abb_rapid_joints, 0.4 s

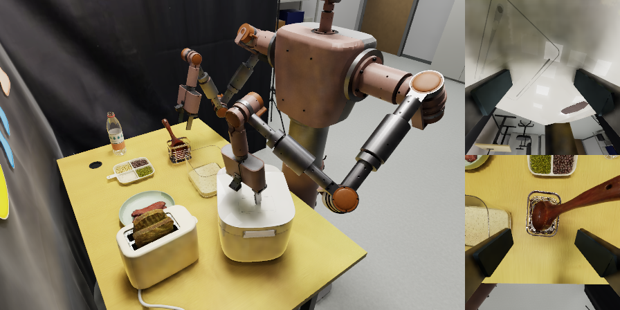R joints 120 -74 -79 -122 20 137 0, 368 -410 190, 28 1 -96, 0 -100 -1, 78. L joints -141 -87 146 -95 -62 119 -85, 423 159 217, -21 -4 -98, 17 -99 0, 78. Camera 857 722 847, -46 -69 -56, -83 55 0
T_ROB_R: MoveAbsJ [120.1,-73.8,-78.6,-121.9,20.0,137.4,0.2], vmax, fine, tool0;
T_ROB_R: g_MoveTo 77.9;
T_ROB_L: MoveAbsJ [-141.2,-86.9,146.1,-94.7,-61.8,119.1,-84.7], vmax, fine, tool0;
T_ROB_L: g_MoveTo 78.0;

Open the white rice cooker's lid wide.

T_ROB_R: MoveAbsJ [121.4,-74.8,-80.4,-120.4,18.7,136.6,0.9], vmax, fine, tool0;
T_ROB_L: MoveAbsJ [-141.7,-86.5,144.9,-95.2,-62.7,119.7,-87.4], vmax, fine, tool0;
